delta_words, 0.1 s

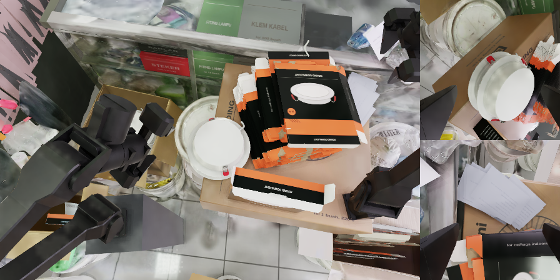R 425 530 396, 0 100 -2, -4 -2 -100, 86. L -121 548 203, 41 80 43, 56 -60 58, 86. Camera 684, -2 93 36, 100 2 0

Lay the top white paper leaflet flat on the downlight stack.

R tipaway 0 L left 35 up 25 away 5 ccw 10 open 1
